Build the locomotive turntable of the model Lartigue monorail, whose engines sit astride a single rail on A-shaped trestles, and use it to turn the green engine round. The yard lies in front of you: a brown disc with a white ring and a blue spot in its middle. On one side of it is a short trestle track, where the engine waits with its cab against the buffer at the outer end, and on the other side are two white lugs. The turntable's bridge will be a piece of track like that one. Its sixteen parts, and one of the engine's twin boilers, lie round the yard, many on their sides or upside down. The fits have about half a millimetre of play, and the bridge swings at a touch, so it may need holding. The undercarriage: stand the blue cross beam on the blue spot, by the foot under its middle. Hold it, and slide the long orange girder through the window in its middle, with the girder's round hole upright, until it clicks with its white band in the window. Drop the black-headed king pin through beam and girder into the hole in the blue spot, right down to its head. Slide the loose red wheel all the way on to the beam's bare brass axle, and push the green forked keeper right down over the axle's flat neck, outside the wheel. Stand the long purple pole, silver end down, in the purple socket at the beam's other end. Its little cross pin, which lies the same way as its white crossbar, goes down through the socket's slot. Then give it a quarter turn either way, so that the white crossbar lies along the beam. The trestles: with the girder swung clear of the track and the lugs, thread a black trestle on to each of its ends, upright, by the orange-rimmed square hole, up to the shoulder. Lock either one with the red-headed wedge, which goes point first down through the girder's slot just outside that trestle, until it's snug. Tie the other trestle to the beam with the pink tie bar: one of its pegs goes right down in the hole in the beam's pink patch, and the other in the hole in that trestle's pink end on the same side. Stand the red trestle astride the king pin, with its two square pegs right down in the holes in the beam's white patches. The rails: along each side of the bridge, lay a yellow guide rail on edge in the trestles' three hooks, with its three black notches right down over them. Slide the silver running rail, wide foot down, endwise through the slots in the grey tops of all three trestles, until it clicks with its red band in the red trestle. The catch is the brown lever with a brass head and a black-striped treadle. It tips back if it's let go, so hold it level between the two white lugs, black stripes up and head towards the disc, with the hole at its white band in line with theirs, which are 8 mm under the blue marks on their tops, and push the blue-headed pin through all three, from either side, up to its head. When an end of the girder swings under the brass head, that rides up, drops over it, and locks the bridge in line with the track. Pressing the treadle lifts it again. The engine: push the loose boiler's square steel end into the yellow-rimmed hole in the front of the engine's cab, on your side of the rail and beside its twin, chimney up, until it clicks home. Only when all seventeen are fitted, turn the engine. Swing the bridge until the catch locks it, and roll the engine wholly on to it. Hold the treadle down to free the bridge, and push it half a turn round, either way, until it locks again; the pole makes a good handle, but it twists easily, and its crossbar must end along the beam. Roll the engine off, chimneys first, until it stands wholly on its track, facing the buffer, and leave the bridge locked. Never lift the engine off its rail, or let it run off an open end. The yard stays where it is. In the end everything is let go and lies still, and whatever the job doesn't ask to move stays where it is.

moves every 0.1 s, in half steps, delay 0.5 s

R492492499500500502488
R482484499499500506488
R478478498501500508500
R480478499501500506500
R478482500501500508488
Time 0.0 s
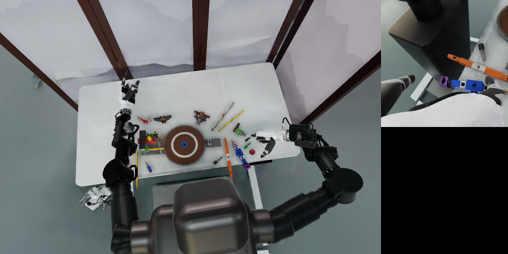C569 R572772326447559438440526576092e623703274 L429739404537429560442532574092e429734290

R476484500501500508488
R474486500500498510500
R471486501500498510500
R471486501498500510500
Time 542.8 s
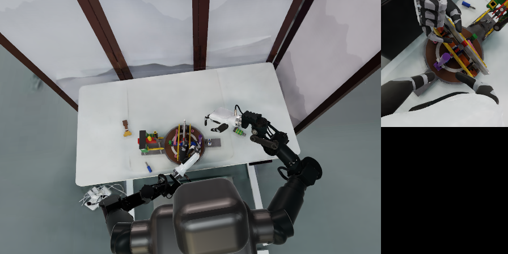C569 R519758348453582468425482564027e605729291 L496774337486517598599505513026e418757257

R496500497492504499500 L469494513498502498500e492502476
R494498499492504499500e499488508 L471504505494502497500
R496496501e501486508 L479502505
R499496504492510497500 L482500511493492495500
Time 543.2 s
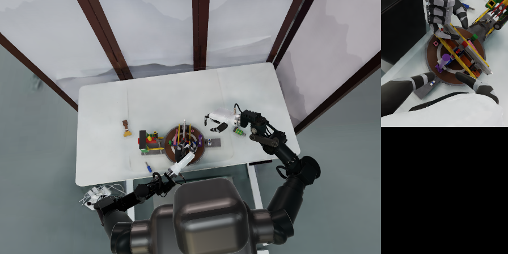C569 R519758348452580465428487568027e603729292 L491774338490519598599503510026e414755255

R498504500483518493500 L483502517485484490500e516518478
R491504492485512493500 L488502514487486490500e520522475
R487504492487516492500 L503508507484484489500
R489508494484524489500 L507510509482476487500
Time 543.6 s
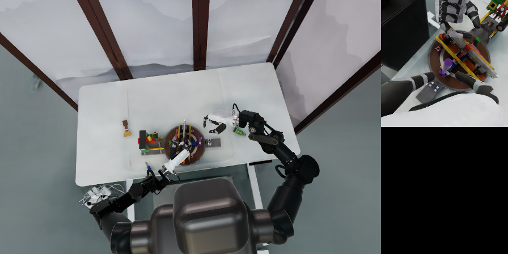C569 R518759347452578460429492570027e602729293 L486772340492521597600500508026e412755252

R485508492485526490500e491472519 L521506507484474485500
R485508493488528488500e503414529 L532508505482476485500
R497494506497518491500 L526502500489486490500e551526488
R503478519505516493500 L500496500497496493500e519512481
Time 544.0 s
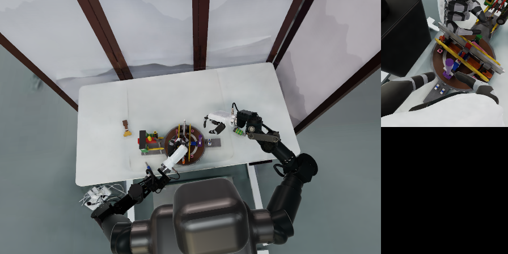C569 R518761346451576458438503578027e601727294 L482773343483530594598495519026e415757249

R498500502499518492500e493412519 L480500499
R496488510503518492500 L474500500498498498500
R494480511505512497500 L480500499
R493494505501518494500 L490500498
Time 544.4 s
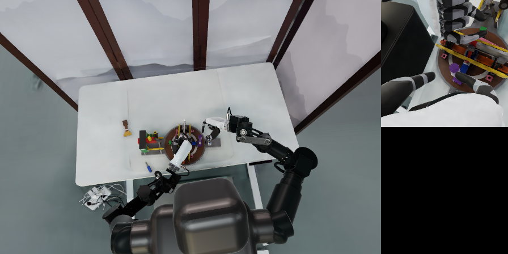C569 R515765343449575457454519587027e599720298 L485775345471542586593491536026e423762248

R492506499498526489500
R483488503503516492500e453428515
R481486503505514495500
R488500500503518494500 Le508504491
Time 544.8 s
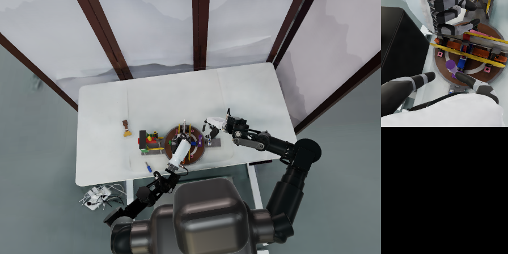C569 R515766344448577462466522592027e597705302 L482775345471545585592488538026e425763246

R488504498503518492500 Le510506489
R490500498503510494500e457460503 L504502499
R488498498503508496500
R490500500503512496500
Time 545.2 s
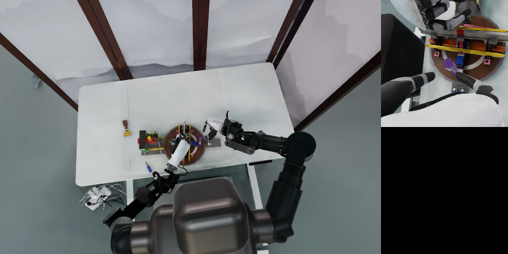C569 R515768344447579469483526595027e590693305 L482775345471545584592488538026e424763245

R493506495501514494500
R494506497501514494500e455476501
R492502499503510496500
R492500501504504499500
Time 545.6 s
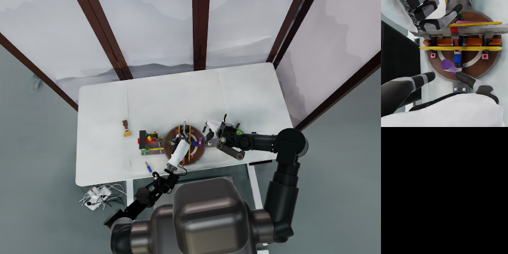C569 R513770344447582476496525597027e581686306 L482775345471545584592488538026e425764244

R496504499500504498500
R498506498e468480495
R498506500500504498500e464476494
R489496504
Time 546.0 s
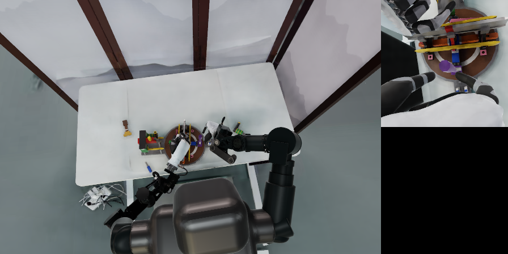C569 R513771343448583482507525597027e574683306 L482774345471545585592488538026e425764244

R494502501502502498500
R498506502502504498500e472488496
R498508500500504498500e466484495
R491500503504502499500
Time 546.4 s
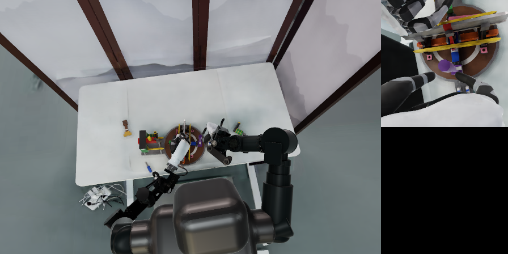C569 R512773343448584483510526596027e570682306 L482774345471545585592488538026e425764244

R495498503
hold
hold
hold
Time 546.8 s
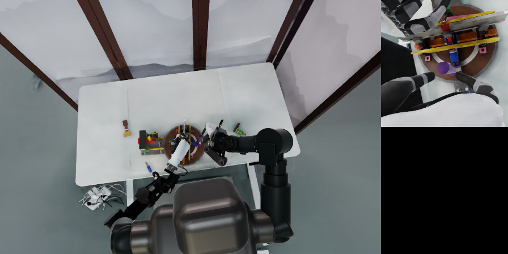C569 R512775342448584485513525596027e565680306 L482774345471545585592488538026e425764244

R500502500
R498506500
R496508497
R498510498e473490494
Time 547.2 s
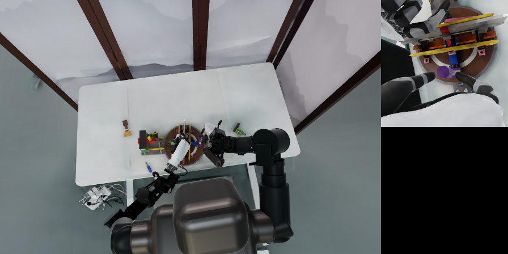C569 R511775343449585487513523596027e563679306 L482774345471545585592488538026e425764244

R500508500e471484491
R489498502
R494502501
R496506499
R498508500
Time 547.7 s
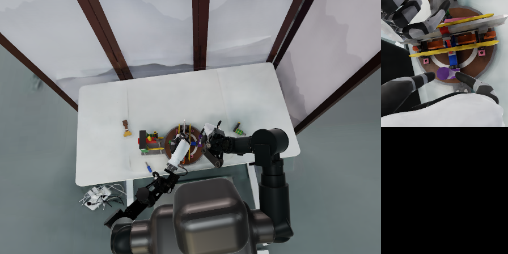C569 R511776343449585487514523596027e562680306 L482774345471545585592488538026e425764244

R498510498e481496495
R498510498e479494494
R492502499
R498502502500500500491
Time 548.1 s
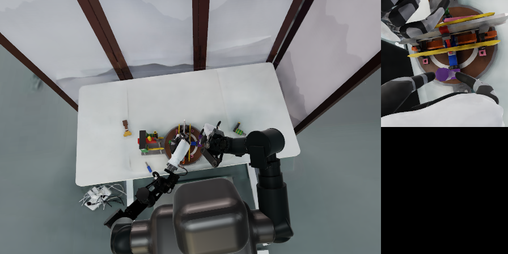C569 R510777343449585487513523596027e558678305 L482774345471545585592488538026e425764244

R500504502498500500491
R500504500498500500489
R502506498500500500492
R502504498500500500485
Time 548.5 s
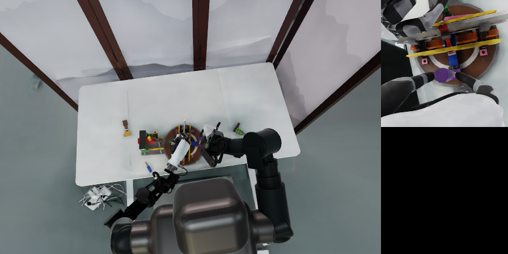C569 R510778342449585487514523596027e555678304 L482774345471545585592488538026e425764244

R503504496498500498487
R503504496498500498488
R503504496498500500488
R502504498
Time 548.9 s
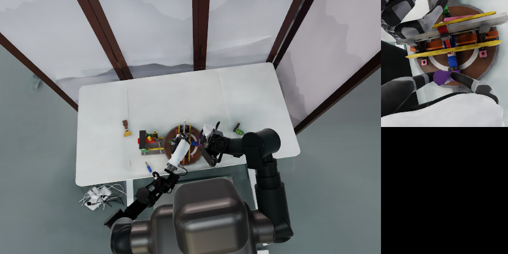C569 R509779343449585487514523596017e555678304 L482775345471545585592488538026e425764244

R502502498
R500502498
hold
hold
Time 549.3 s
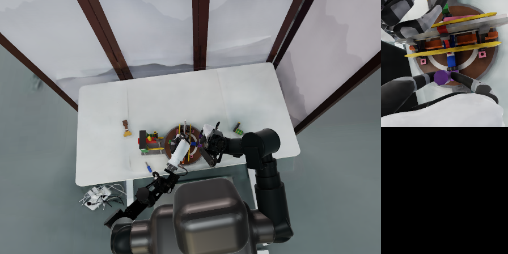C569 R509779343449585487514523596016e555679304 L482775345471545585592488538026e425764244

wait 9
R500504498
R500508498
R500508498
R501506496
R501506494500488500490
R501506494500476500490
R501504494496472499490
R501504492496472499490
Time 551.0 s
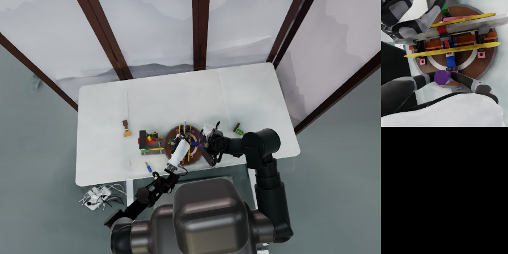C569 R509779343448585487514523596016e555679304 L482775345471545585592488538026e425764244

R501504492498472500490
R501504492498472498490
R503504494498484498490
R503504494e515508505
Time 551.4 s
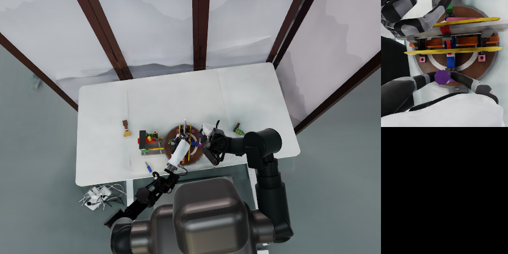C569 R509779344450585482503522598016e556679305 L482775345471545585592488538026e425764244

R503504494e513508504
R505504497
R503504496
R503504496
